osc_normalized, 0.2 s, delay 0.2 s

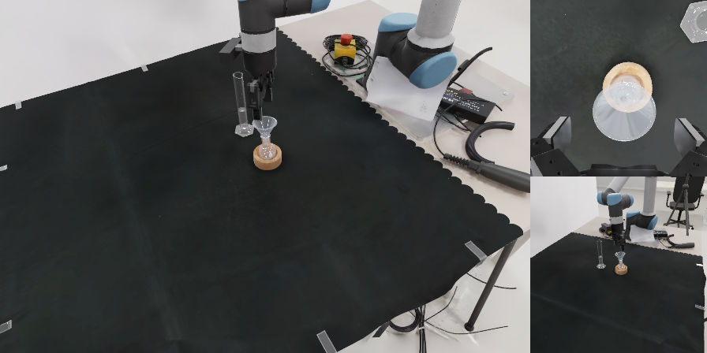R 499 79 176, 5 12 -99, -68 -73 -13, 85. Camera 798 709 720, -28 -59 -76, -88 47 -5

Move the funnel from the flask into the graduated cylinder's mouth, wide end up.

[0.002, 0.000, 0.000, 0.000, 0.000, 0.000, -0.99]
